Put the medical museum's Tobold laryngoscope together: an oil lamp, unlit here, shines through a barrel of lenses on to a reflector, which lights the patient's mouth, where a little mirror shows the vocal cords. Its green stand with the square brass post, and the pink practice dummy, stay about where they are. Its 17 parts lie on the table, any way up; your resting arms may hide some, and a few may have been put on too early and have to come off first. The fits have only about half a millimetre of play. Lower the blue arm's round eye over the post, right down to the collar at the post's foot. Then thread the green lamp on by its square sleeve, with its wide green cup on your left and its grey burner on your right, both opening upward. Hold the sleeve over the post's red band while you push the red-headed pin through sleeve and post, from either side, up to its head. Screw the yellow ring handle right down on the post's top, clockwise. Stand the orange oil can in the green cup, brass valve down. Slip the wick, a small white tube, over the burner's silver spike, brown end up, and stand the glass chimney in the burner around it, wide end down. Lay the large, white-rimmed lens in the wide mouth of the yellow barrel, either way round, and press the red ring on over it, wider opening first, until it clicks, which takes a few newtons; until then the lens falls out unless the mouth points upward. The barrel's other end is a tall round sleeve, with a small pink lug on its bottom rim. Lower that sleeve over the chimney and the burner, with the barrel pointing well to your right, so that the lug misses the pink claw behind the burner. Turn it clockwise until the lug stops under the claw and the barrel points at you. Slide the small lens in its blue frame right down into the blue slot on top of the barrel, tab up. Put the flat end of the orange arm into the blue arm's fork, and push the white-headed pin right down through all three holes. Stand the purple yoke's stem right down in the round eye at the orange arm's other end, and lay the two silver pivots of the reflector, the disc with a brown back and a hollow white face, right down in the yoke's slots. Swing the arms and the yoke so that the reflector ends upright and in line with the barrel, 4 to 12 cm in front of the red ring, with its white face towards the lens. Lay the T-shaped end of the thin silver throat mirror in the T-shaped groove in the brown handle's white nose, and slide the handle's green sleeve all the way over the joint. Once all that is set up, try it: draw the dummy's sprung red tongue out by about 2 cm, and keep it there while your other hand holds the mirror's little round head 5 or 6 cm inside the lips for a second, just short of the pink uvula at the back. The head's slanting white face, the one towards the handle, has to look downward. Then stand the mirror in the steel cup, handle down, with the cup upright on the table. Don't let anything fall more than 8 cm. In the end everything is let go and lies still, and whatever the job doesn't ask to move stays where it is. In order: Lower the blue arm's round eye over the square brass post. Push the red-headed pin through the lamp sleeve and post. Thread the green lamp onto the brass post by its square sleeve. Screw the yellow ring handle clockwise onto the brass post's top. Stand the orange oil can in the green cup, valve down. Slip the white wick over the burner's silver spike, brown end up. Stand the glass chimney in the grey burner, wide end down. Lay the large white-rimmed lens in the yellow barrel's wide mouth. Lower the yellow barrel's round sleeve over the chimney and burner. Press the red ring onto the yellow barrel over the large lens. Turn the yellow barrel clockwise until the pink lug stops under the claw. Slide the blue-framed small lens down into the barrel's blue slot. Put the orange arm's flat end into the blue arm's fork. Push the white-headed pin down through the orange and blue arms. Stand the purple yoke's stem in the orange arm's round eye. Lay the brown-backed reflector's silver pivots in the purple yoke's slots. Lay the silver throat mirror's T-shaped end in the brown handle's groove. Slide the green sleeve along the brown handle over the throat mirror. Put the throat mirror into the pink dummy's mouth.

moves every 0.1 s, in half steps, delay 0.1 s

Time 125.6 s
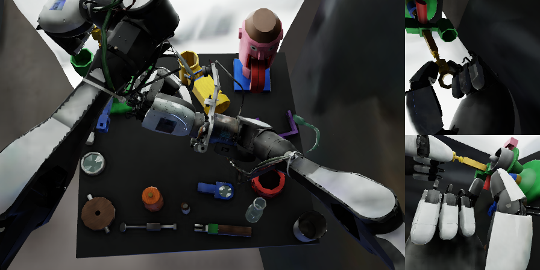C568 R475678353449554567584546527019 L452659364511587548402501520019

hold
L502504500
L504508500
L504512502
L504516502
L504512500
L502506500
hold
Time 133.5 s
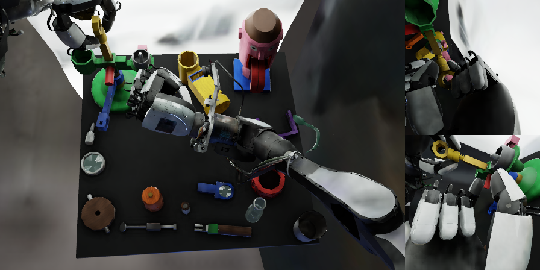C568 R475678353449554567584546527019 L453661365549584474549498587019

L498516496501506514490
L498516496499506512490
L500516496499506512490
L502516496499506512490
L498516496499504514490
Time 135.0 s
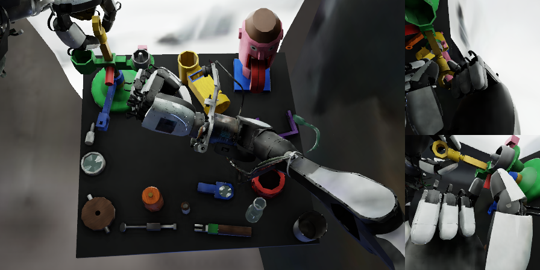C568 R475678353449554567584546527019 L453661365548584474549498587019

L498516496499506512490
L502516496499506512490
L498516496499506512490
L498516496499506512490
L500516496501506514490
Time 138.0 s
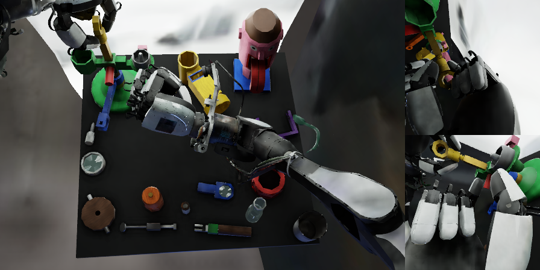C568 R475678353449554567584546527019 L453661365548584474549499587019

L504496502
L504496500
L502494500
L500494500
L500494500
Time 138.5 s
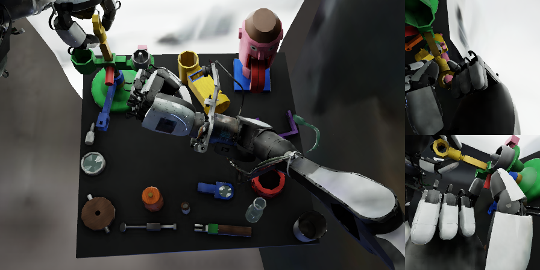C568 R475678353449554567584546527019 L453662365547585475548499588019

L500494498
L504494498
L500496500
L500494502
L502496502
L502498500
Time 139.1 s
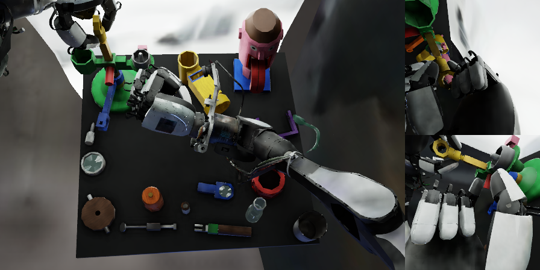C568 R475678353449554567584546527019 L453662365545586475549500587019

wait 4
L498500500500500496490
L496502498500500494490
L498508498
L496514500
L498510500
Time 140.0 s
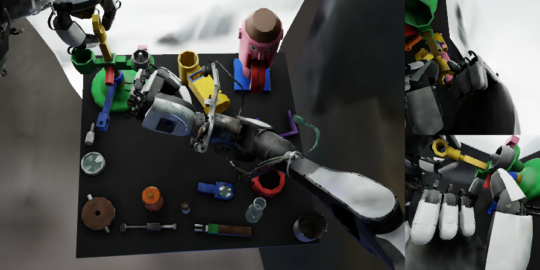C568 R475678353449554567584546527019 L453661365548584475549498587019

L498508500
L498508498
L500508498
L498508498
L496508498
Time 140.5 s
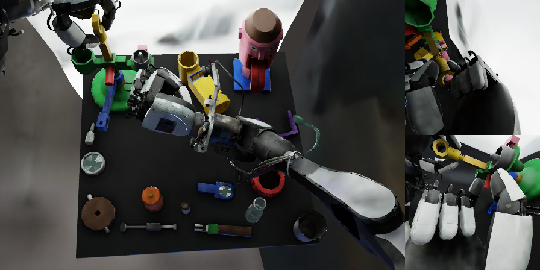C568 R475678353449554567584546527019 L453661365549584475549497587019

L496508498
L496506498
L498506500
L498506500
L498506498
L500506498
L496504500
L496504500
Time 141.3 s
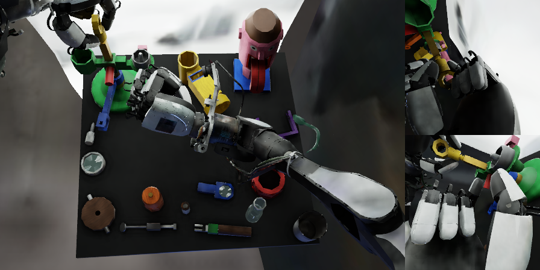C568 R475678353449554567584546527019 L453661365549584475549497587019

L500504500
hold
L500504498
L500504498
L496494498498500500490
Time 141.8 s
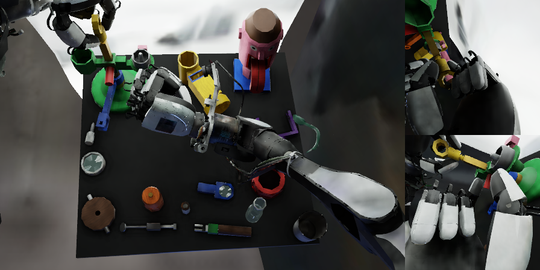C568 R475678353449554567584546527019 L453661365549583475549497587019

L496484498496500498490
L500480500498496496490
L506478500500490494490
L500478502502478494490
L496478500504472492490
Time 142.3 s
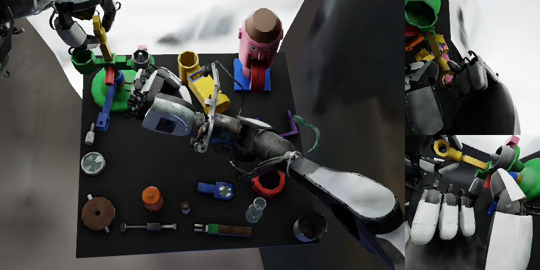C568 R475678353449554567584546527019 L453662365547584474547501588019

L494478498508468494490
L496480498506464494490
L496480498506468494490
L496482498508474496490
L498482500506478496490
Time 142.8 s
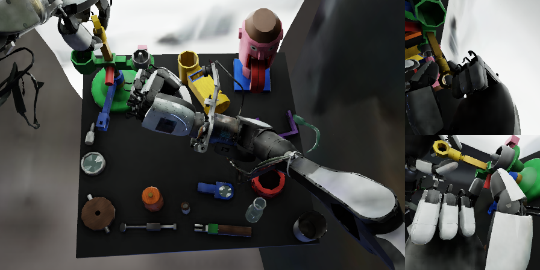C568 R475678353449554567584546527020 L453662365554584489518501598019

L498482500506480496490
L500482498504480496490
L498484498504480498490
L498486498504482498490
L498486498504482498490
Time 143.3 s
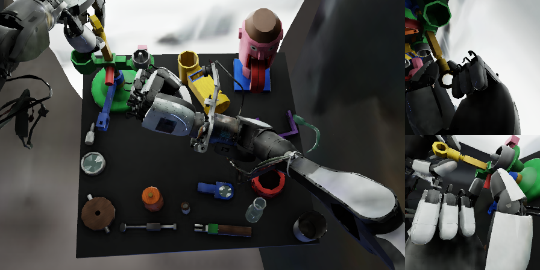C568 R475678353449554567584546527020 L452661365555583501499500600019

L500486498502480498490
L500486498502478498490
L502488498502472498490
L502488498502470498490
L504490500500466500490
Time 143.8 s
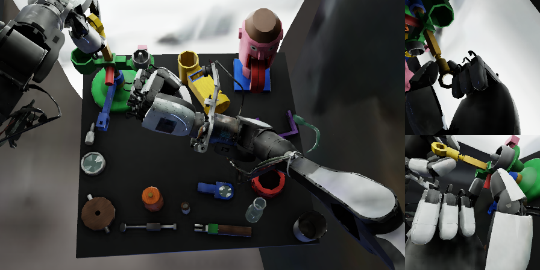C568 R475678353449554567584546527020 L452660365554583514477498597019

L508492502498462498490
L512494499498462498490
L512492497498462498490
L512490497500462496490
L512490499500460494490
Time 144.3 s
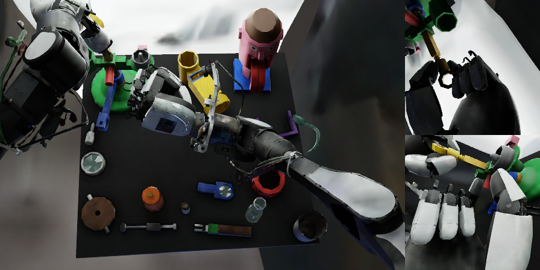C568 R475678353449554567584546527020 L452661365546584529450498587019

L514492499500460496490
L512490499500460496490
L512490499502462496490
L514490499502460494490
L514490499500460494490
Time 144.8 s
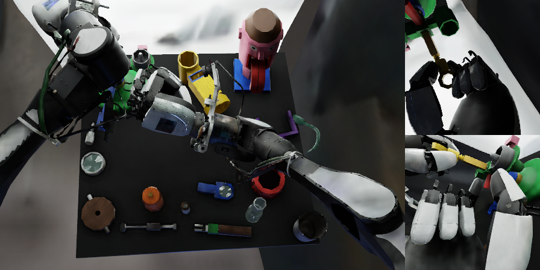C568 R475678353449554567584546527020 L452661365533584543424497565019

L514490501500460494490
L514490501502460494490
L514490501502460496490
L514492499500458496490
L516492499500458494490
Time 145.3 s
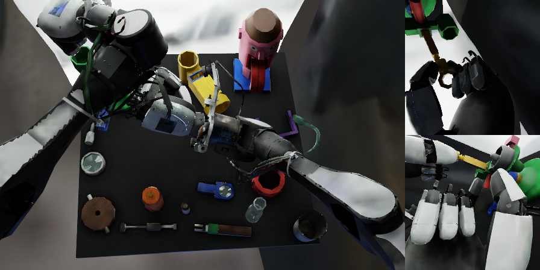C568 R475678353449554567584546527020 L452661365517583553407497536019

L518494499502476492490
L518496501502492492490
L512498501502498492490
L508498502502498492490
L508498500502500494490
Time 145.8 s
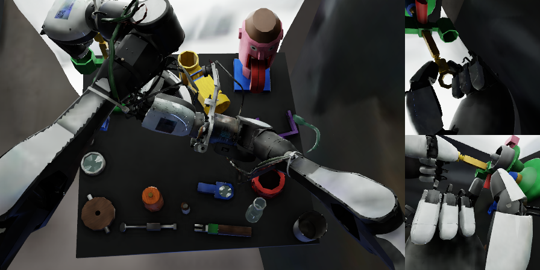C568 R475678353449554567584546527020 L452661365507583555402496518019

L508496500502500492490
L508496500502498492490
L508496500500498492490
L508496502500498492490
L510494502502500492490
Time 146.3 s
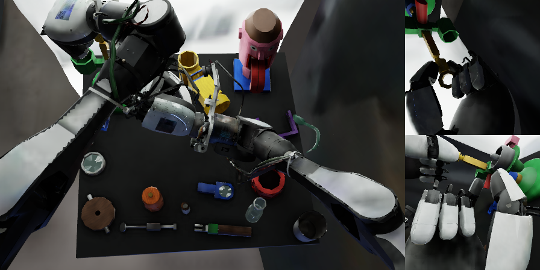C568 R475678353449554567584546527020 L452661365507583555402496518019

L508496500502500494490
L504496500
hold
hold
hold
